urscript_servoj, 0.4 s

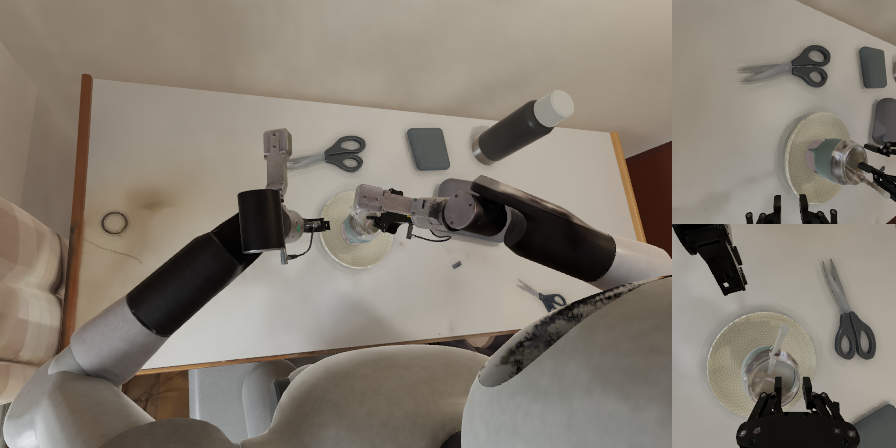R joints 74 63 -95 -125 39 56 18, 353 -146 124, 29 24 -93, 95 -19 25, 25. L joints -19 26 42 -116 -126 36 75, 319 -3 112, 18 -50 -85, 0 -86 50, 22. Camera 148 198 850, 22 -32 -92, -8 -95 31
servoj([1.2934, 1.0988, -1.6570, -2.1739, 0.6846, 0.9849, 0.3157]) # right
rq_move(164) # right
servoj([-0.3311, 0.4589, 0.7333, -2.0177, -2.1973, 0.6260, 1.3137]) # left
rq_move(176) # left

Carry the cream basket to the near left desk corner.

servoj([1.1883, 1.2062, -1.4757, -2.1034, 1.1021, 1.0571, 0.1798]) # right
rq_move(179) # left
